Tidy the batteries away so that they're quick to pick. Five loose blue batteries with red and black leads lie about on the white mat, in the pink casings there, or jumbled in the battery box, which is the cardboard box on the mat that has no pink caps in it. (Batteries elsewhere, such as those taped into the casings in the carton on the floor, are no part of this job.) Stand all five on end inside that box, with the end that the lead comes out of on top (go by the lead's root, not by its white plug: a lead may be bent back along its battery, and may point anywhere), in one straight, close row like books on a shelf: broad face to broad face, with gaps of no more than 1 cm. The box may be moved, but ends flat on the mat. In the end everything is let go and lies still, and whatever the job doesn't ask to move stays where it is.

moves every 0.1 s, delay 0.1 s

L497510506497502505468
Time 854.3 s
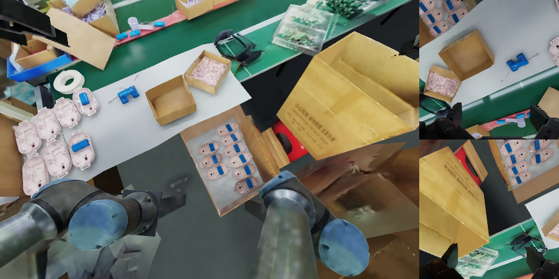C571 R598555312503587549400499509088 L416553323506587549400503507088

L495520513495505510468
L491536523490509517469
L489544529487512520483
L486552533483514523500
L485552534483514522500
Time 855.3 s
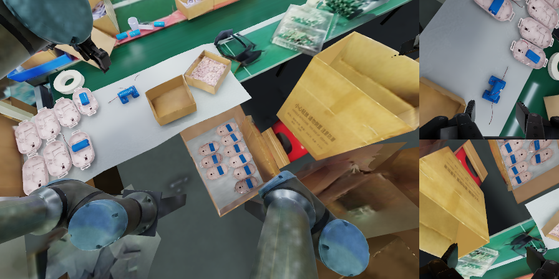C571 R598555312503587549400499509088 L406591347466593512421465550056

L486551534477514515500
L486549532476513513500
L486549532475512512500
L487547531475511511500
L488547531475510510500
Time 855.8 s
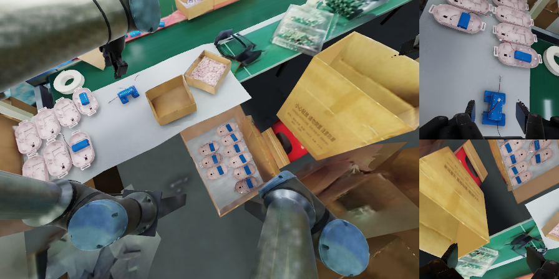C571 R598555312503587549400499509088 L400614362446583487442474577056

L489544527477508508500
L489543525479507507500
L488541517484505505500
L489542512487504503500
L490536504493502501500
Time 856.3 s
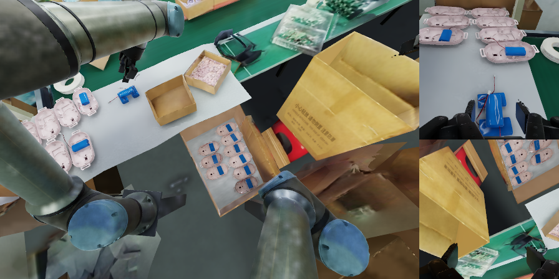C571 R598555312503587549400499509088 L394633373435569469454496589056

L492530502496501501500
L495516500
L498508500
hold
hold
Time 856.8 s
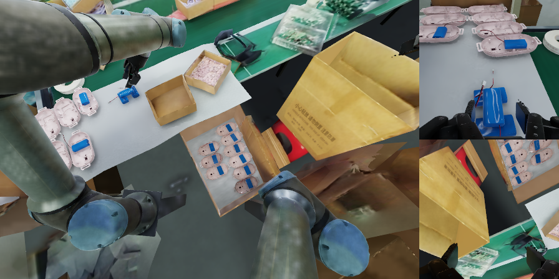C571 R598555312503587549400499509088 L392643373433567467455500589056

L497513497500499500500
L493524495500498499500
L492531494
L492529496
L495521497
L496514498
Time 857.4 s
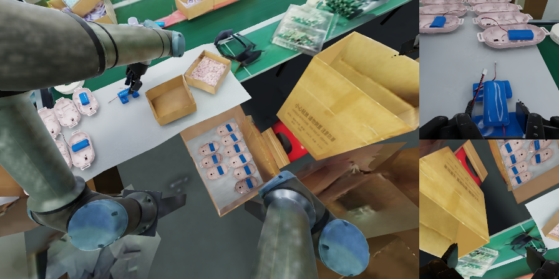C571 R598555312503587549400499509088 L389653372435567465453500588056

L499505499
L499503499
L500500500
hold
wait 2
L500499500500500500460
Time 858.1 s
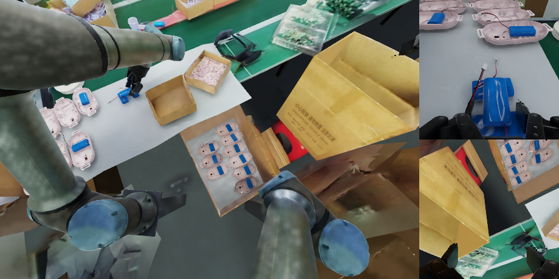C571 R598555312503587549400499509088 L389655371435567465453500588056

L500499500500500500460
L500499500500500500460
L500498501500500500460
L503486498500500500465
L506474496500500500465
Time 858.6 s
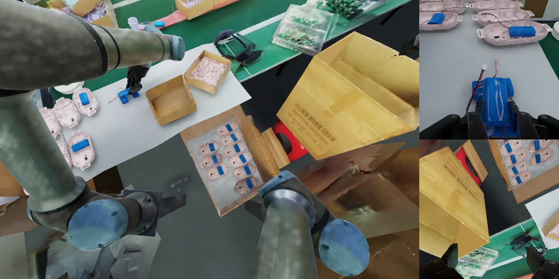C571 R598555312503587549400499509088 L389655371434567465453500588036

L512460493508492504465
L516454491515485507490
L520452490524477510490
L521454489528474511490
L523465488532469513490
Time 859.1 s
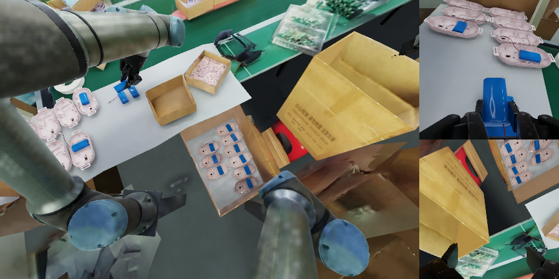C571 R598555312503587549400499509088 L395637368435568466438478575036

L523473486534467514490
L524484485535464515490
L524487485535464515490
L525493485535463514490
L525495485535463514490
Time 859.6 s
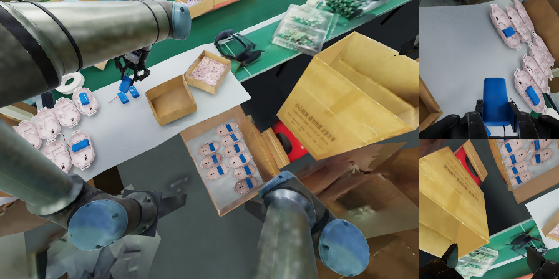C571 R598555312503587549400499509088 L405627362437571469424436510036

L525498486536462513490
L525498486535461513490
L525499485535461513490
L525499485534461513490
L525499485534461513490
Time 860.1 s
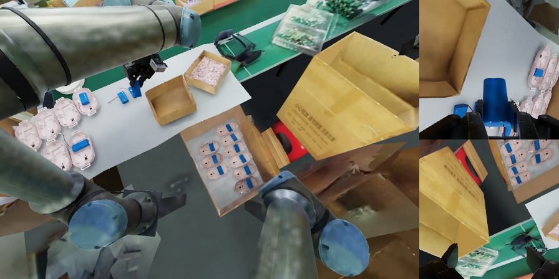C571 R598555312503587549400499509088 L417626355439574471457439433036

L525498486534461512490
L525498486533461511490
L524497486532462510490
L520502487527467509490
L517506489523472508490
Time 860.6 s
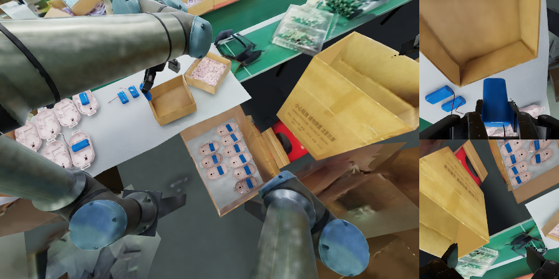C571 R598555312503587549400499509088 L428625349442577475519483403036

L511514493514482505490
L507517496509490502490
L502513498503497501490
L501506498
hold
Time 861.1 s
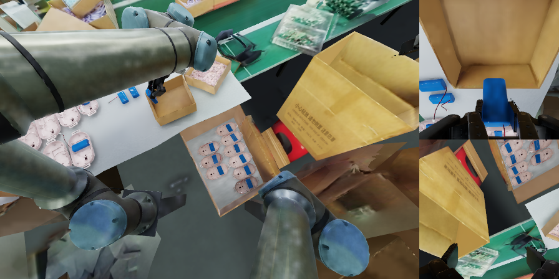C571 R598555312503587549400499509088 L432630347442578476541502409036

hold
hold
L498512499
L496523497500499500490
L493535496
L492537496500498500490
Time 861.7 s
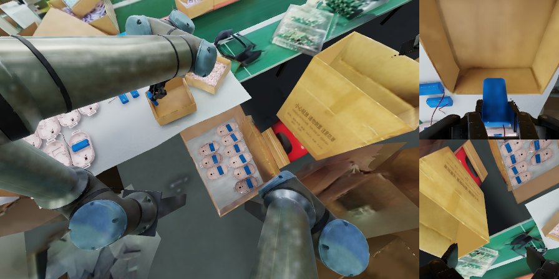C571 R598555312503587549400499509088 L431636346442578476541503409036

L493534497
L495528497
L497519498
L497513499
L498506500
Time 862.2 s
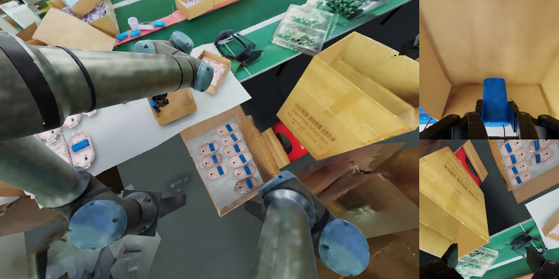C571 R598555312503587549400499509088 L429648345443578475542503409036

L499503499
hold
hold
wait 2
L500500500499500500521
L500499500499500500521
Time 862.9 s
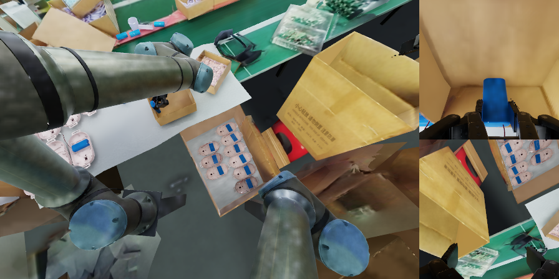C571 R598555312503587549400499509088 L429649345443578475542503410036

L505487502500500500521
L509474505500500499517
L508460509509495501500
L501455510516491503500
L484466510530483504500
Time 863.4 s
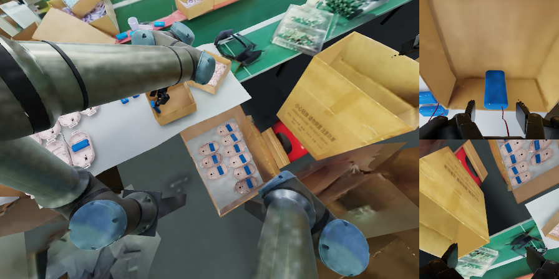C571 R598555312503587549400499509088 L431640347443579477545507411056

L469481509538478504500
L460493508544474501500
L460495509544474499500
L460497508543474495500
L460498508543474493500
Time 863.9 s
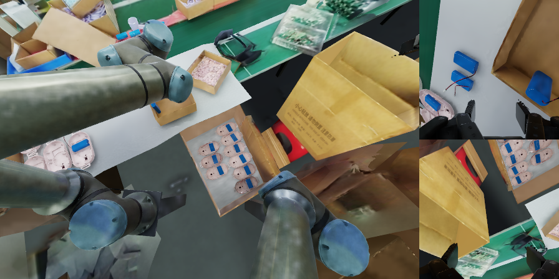C571 R598555312503587549400499509088 L417633351444582507571553453056

L462498507540475490500
L464499507538477488500
L467500507534480487500
L469501506531481486500
L472502506528483486500
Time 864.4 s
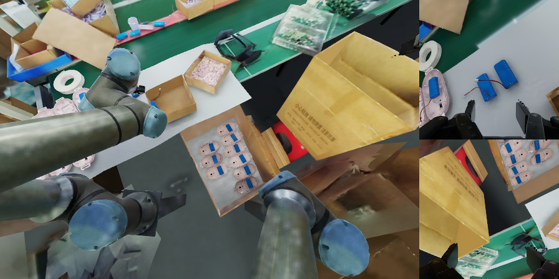C571 R598555312503587549400499509088 L400633354449578537586548517056

L473504505526485485500
L475507505523487486500
L476509504521488485500
L480516505517490487500
L482521505515492489500
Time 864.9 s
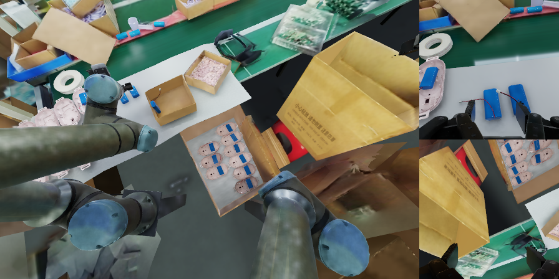C571 R598555312503587549400499509088 L388636357456570556586514549056

L487524506509495493500
L490523505506497496500
L495519505
L496516504
L498509503
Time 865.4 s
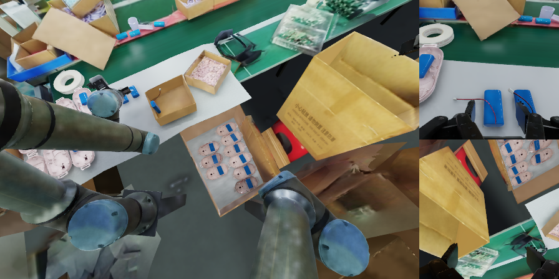C571 R598555312503587549400499509088 L384645359458567562583500556056

L499504501
hold
hold
L499507503
L498514505500499499500
L496523507
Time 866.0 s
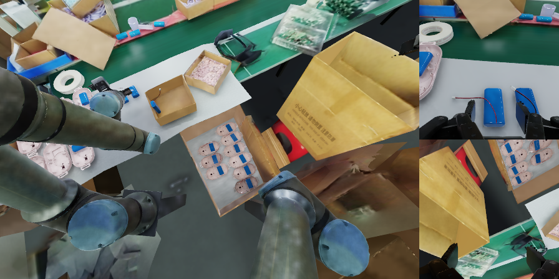C571 R598555312503587549400499509088 L383648360458567562583500556056

L496527507
L496525506
L497520505
L498512503
L498509502
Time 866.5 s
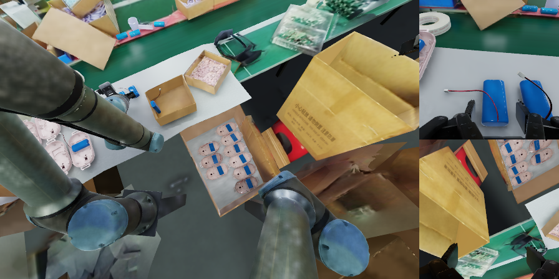C571 R598555312503587549400499509088 L382658362459567562583499556056

L499504501
L499502501
hold
hold
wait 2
L500500500500500500460
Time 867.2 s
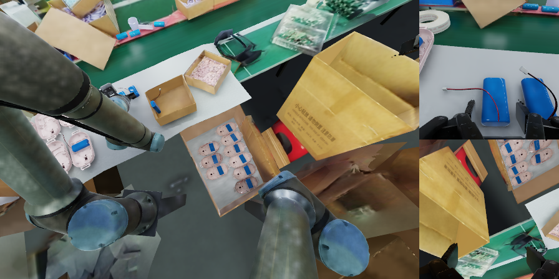C571 R598555312503587549400499509088 L381660363459567562583499556056

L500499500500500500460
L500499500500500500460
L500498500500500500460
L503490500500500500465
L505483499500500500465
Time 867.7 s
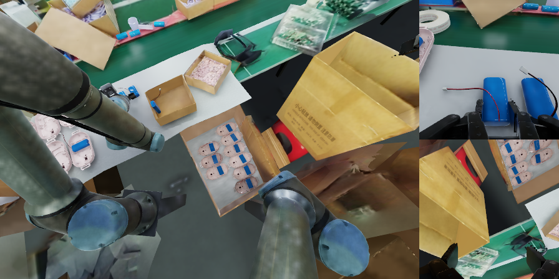C571 R598555312503587549400499509088 L381660363459567561583500556036

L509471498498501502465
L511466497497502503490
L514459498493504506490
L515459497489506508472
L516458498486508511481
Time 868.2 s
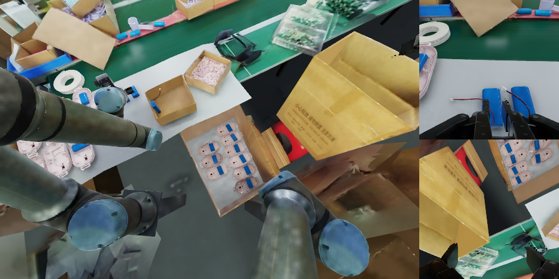C571 R598555312503587549400499509088 L386646361457569558584508553014

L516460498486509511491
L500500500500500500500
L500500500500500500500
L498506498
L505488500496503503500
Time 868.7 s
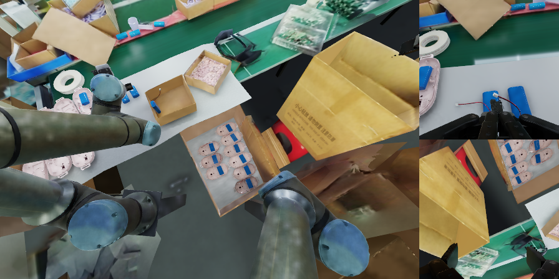C571 R598555312503587549400499509088 L389639361455572553586519547000

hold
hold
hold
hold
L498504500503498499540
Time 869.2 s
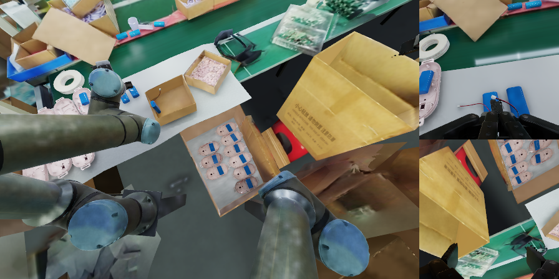C571 R598555312503587549400499509088 L389637361455572553587521545000

L496508499505497497540
L492515498508496495540
L490518497509495493535
L490519497509495493524
L492517497508496493512
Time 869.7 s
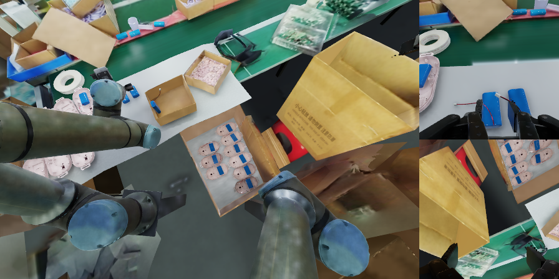C571 R598555312503587549400499509088 L387642361457569558585510552041

L494513498506497495500
L495510498505497496500
L497505499503498498500
L498503498
hold
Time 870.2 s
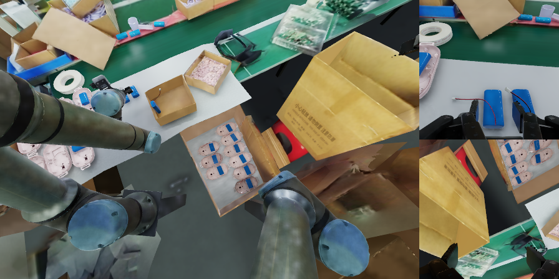C571 R598555312503587549400499509088 L384646360458567562583500556047

hold
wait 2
L499508501
L498515503499501500500
L497524506
L496527507
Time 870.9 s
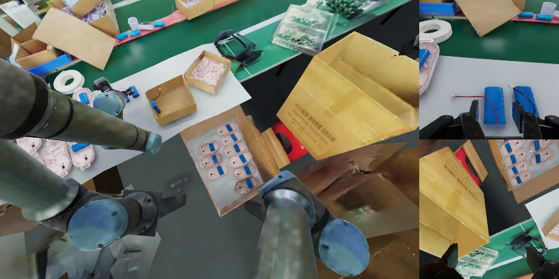C571 R598555312503587549400499509088 L384650361459567562583500556047

L496526506
L497521505
L498513504
L499508503
L499503501
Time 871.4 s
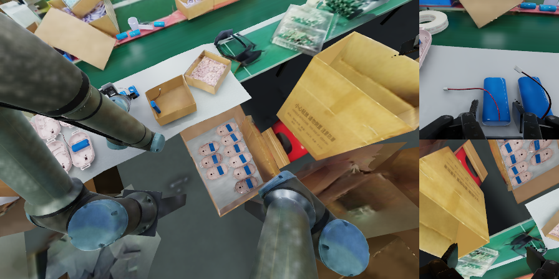C571 R598555312503587549400499509088 L382660363459567562583500555047

hold
hold
hold
hold
L501499501500500500460
L501499501500500500460
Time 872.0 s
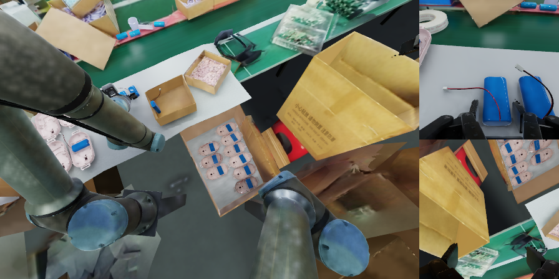C571 R598555312503587549400499509088 L382660363459567562583500555047

L500499501500500500460
L500498500501500500464
L503490500501500500465
L505483498500500500465
L509472498498501502490
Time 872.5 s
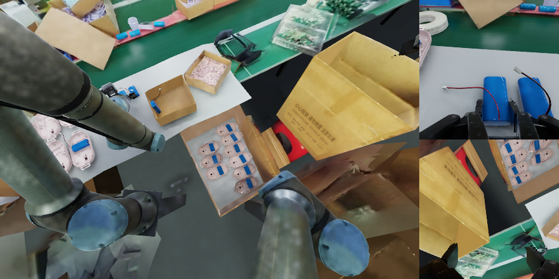C571 R598555312503587549400499509088 L383659363459567562583500555036

L510466497496502503490
L513460497492504506490
L514459497489506508490
L516460498487508511490
L516462498486509511490
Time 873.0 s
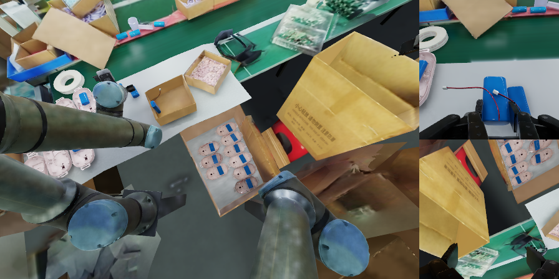C571 R598555312503587549400499509088 L388643362457570556586513550036

L518467498483510512490
L519471498481511512490
L522477497478513513490
L524481496476514513490
L528486496472517514490
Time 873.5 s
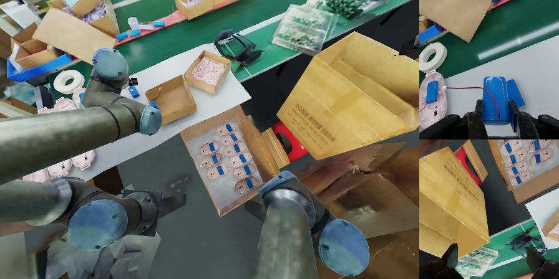C571 R598555312503587549400499509088 L397629360451576542587542525036

L530490496469518514490
L534494495464522512490
L537498494460524511490
L539499493457527509490
L540500493456527507490
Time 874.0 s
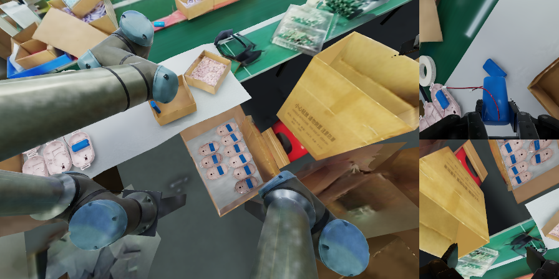C571 R598555312503587549400499509088 L412626358445582515576557468036

L540499493455527503490
L540498494456526500490
L535500494461523497490
L530504495467519496490
L518513497479512497490
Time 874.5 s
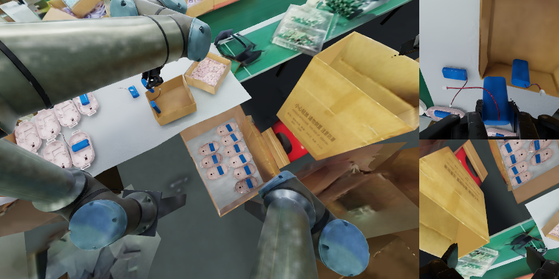C571 R598555312503587549400499509088 L429625355443580482550517415036

L511519498488507498490
L503515499496502499490
L502507499
hold
hold
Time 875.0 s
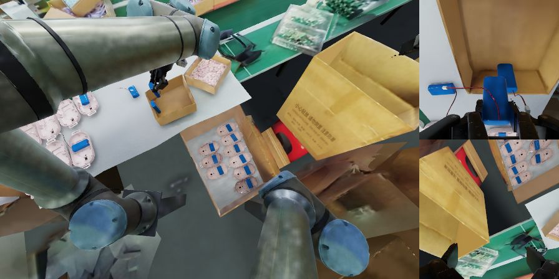C571 R598555312503587549400499509088 L433630355443579475542502409036

hold
L502512493
L505522486
L507534482
L507537483
L501536488
L497531493
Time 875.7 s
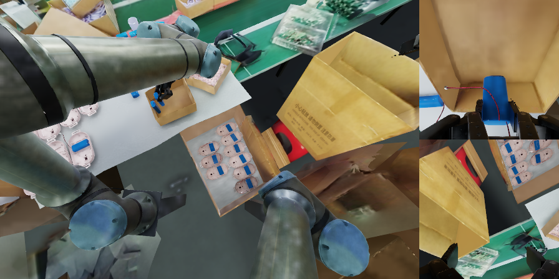C571 R598555312503587549400499509088 L435642349443579475542502409036

L493519496
L492511496
L494503497
L497501499
hold
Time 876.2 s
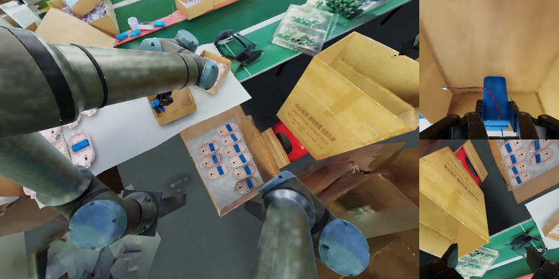C571 R598555312503587549400499509088 L433649347443579475542502409036

hold
hold
L499499500500500501514
L499499500500500501510
L505486502500500501510
L511475505500500500507
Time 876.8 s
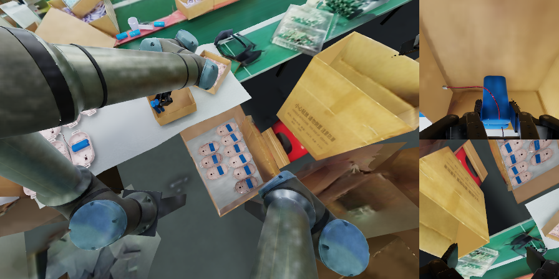C571 R598555312503587549400499509088 L433648347443578475542502409042

L504460508506497501500
L492457509512493501500
L467465509521488502500
L450478508526485502500
L438490507529483502500
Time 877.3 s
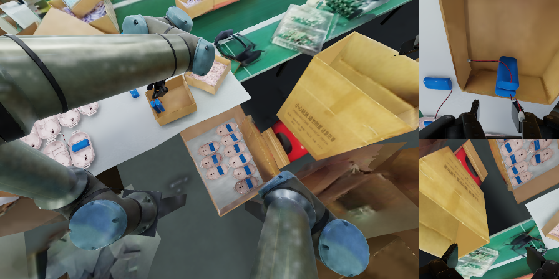C571 R598555312503587549400499509088 L428633351443581483551518416045

L439493507530482500500
L438496507529482498500
L438496507529482497500
L438498507529482496500
L438499506529481495500
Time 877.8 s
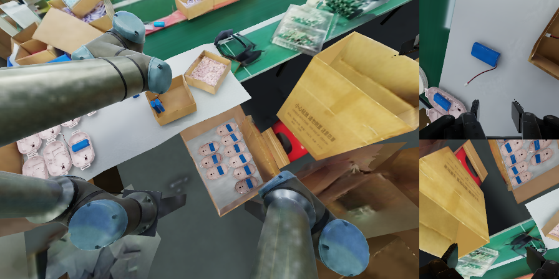C571 R598555312503587549400499509088 L400630354446584507571550450045

L438499506528481493500
L438499506527482491500
L439500506527483490500
L440502506527483489500
L440504506526483487500
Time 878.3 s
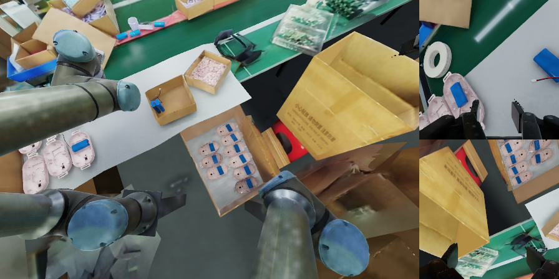C571 R598555312503587549400499509088 L371630357452582530586551498045

L439504506525483486500
L438506506525483484500
L439508506525483483500
L443514507523485483500
L446519508520487484500
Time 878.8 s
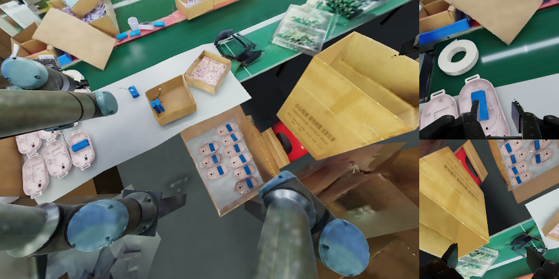C571 R598555312503587549400499509088 L343632360460576551590522538045

L461525508514491488500
L473527507509494492500
L488525506504498496500
L492522505
L497512503
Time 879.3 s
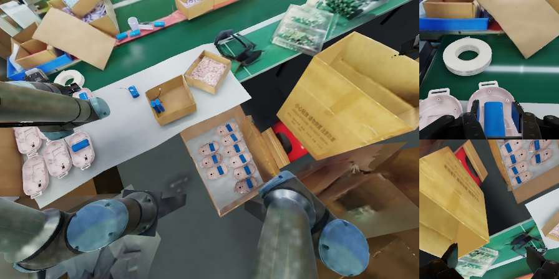C571 R598555312503587549400499509088 L329642363465571561587501550045

L498506502
hold
hold
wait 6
L500509502499499500500
L499517504
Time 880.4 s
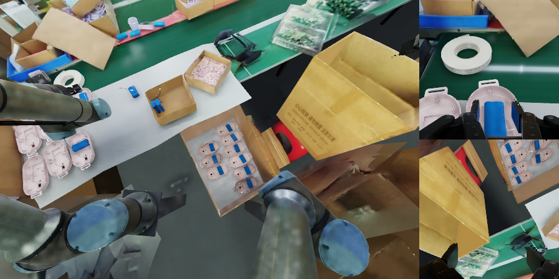C571 R598555312503587549400499509088 L328645364465571560587500550045

L498525506
L497527507
L497523506
L498518504
L498510502
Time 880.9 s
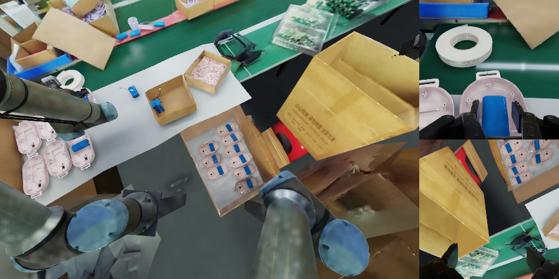C571 R598555312503587549400499509088 L327655366464572560586501551045

L499508502
L499503501
hold
hold
hold
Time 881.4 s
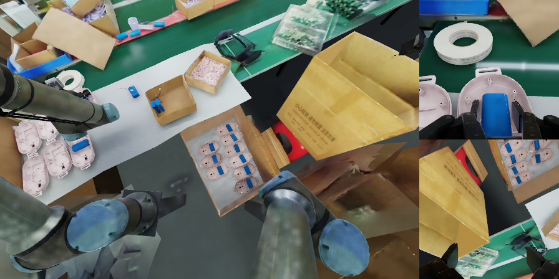C571 R598555312503587549400499509088 L327658367464572560586501551045

L500499500500500500460
L500499500500500500460
L500498500500500500460
L500498500500500500464
L501486499500500500465
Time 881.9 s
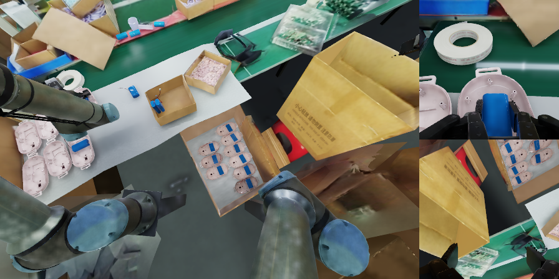C571 R598555312503587549400499509088 L327658367464572560586501551036

L502475498500500500465
L518466496494503506490
L535468495487507511490
L553474495480512517490
L559481495477515519490
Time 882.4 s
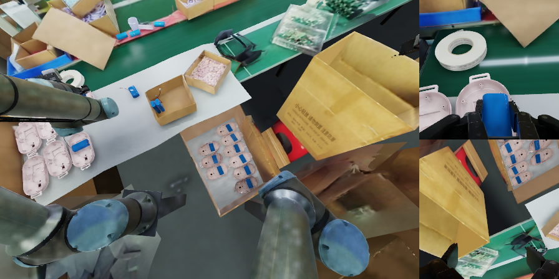C571 R598555312503587549400499509088 L335647365461575554588514545036

L564488495474517519490
L564489495474517518490
L564490495473516515490
L563490495473516514490
L561490496473516512490
